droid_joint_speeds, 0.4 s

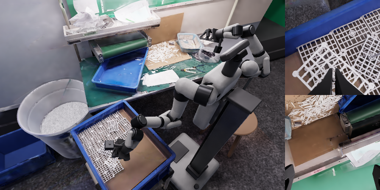R joints 45 70 127 -142 27 -41 -87, 278 -251 403, 79 0 -61, 29 88 37, 89. L joints 3 -4 80 -133 -69 72 -84, 138 611 119, 34 58 -74, 85 -53 -2, 3. Camera -212 714 983, 50 -43 -75, -65 -76 0

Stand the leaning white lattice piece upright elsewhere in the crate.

[0.00, 0.00, 0.00, 0.00, 0.00, 0.00, 0.00, 0.01, -0.06, -0.10, 0.44, 0.01, 0.29, -0.11, 0.18, 1.00]
